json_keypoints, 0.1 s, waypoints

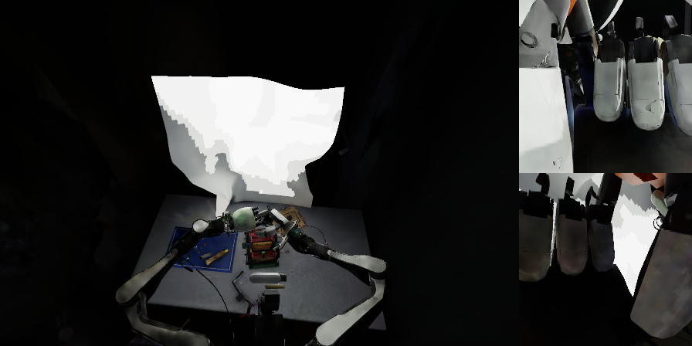R 451 19 240, -12 94 32, -98 -15 9, 46, tips 42 108 71, 46 36 78, 26 76 6, 41 75 -7, 54 72 -21. L 451 40 273, -8 -38 -92, 16 -92 37, 4, tips 45 -85 64, 44 -55 66, 25 -71 7, 30 -78 -18, 50 -69 -22. Camera -42 23 1209, 64 -3 -77, -3 -100 1
{"right": {"points": [464.7, -94.0, 202.6, 483.3, 24.1, 237.4, 418.1, 13.9, 243.5], "thumb": [42.4, 108.3, 71.0], "index": [46.2, 35.9, 77.6], "middle": [26.0, 75.7, 6.5], "ring": [40.7, 74.6, -7.5], "little": [54.3, 72.2, -21.3]}, "left": {"points": [460.7, 86.4, 383.8, 452.5, 29.5, 277.8, 448.8, 51.1, 269.1], "thumb": [45.5, -85.3, 64.0], "index": [44.0, -54.7, 65.5], "middle": [25.4, -71.1, 6.7], "ring": [29.9, -77.8, -17.6], "little": [50.4, -68.9, -21.7]}}

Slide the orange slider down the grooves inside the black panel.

{"right": {"points": [465.8, -96.3, 204.3, 487.6, 22.4, 238.1, 416.2, 11.5, 244.6], "thumb": [42.4, 108.0, 71.0], "index": [46.3, 37.0, 77.3]}, "left": {"points": [460.3, 86.7, 383.8, 452.7, 31.6, 277.0, 449.6, 49.9, 269.6], "ring": [30.0, -77.8, -17.6]}}
